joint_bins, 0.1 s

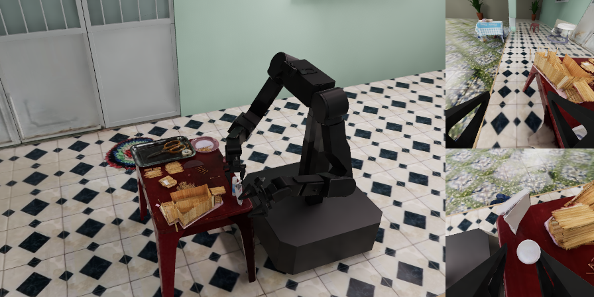R joints -27 9 50 -87 -31 25 55, 375 113 52, 17 68 -71, 97 -25 -1, 45. L joints -6 -17 14 110 23 -7 -39, 422 334 129, 93 -2 -36, -1 -100 3, 99. Camera 910 1424 1223, -28 -78 -56, -94 34 0

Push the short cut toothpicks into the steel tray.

128 128 128 128 128 128 127 117 128 128 128 128 128 128 128 253
